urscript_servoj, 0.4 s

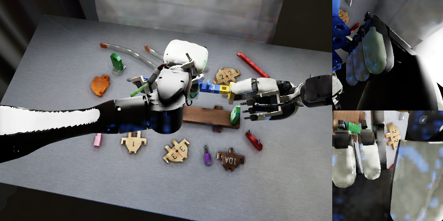R joints -20 -70 93 35 -52 15, 483 -112 155, 37 93 -4, -6 7 100, 45, tips 38 108 69, 42 40 79, 24 77 -1, 40 74 -13, 55 71 -26. L joints 7 -80 58 -108 -61 157, 484 -2 163, 4 -40 -91, 100 -1 5, 14, tips 21 -90 81, 23 -52 86, 15 -74 13, 32 -73 3, 49 -72 -7. Camera 152 16 750, 40 6 -92, 14 -99 0
servoj([-0.3421, -1.2233, 1.6280, 0.6121, -0.9071, 0.2655]) # right
rq_move(137) # right
set_thumb([0.038, 0.108, 0.069]) # right
set_index([0.042, 0.040, 0.079]) # right
set_middle([0.024, 0.077, -0.001]) # right
set_ring([0.040, 0.074, -0.013]) # right
set_little([0.055, 0.071, -0.026]) # right
servoj([0.1202, -1.4018, 1.0110, -1.8921, -1.0704, 2.7473]) # left
rq_move(217) # left
set_thumb([0.021, -0.090, 0.081]) # left
set_index([0.023, -0.052, 0.086]) # left
set_middle([0.015, -0.074, 0.013]) # left
set_ring([0.032, -0.073, 0.003]) # left
set_little([0.049, -0.072, -0.007]) # left

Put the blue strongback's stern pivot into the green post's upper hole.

servoj([-0.3471, -1.2334, 1.6432, 0.6289, -0.9067, 0.2434]) # right
rq_move(255) # right
set_thumb([0.039, 0.108, 0.069]) # right
servoj([0.1214, -1.3882, 1.0042, -1.8928, -1.0423, 2.7432]) # left
rq_move(255) # left
set_index([0.023, -0.053, 0.086]) # left
